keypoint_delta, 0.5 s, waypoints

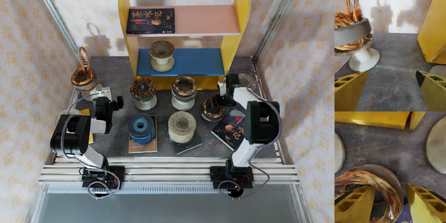R 281 902 545, -9 94 31, 99 5 13, 56. L -327 860 568, -15 38 91, 99 1 15, 93. Camera 949, -1 87 48, 100 1 0

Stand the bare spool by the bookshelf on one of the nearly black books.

R503477486509510481518502482 L500500500
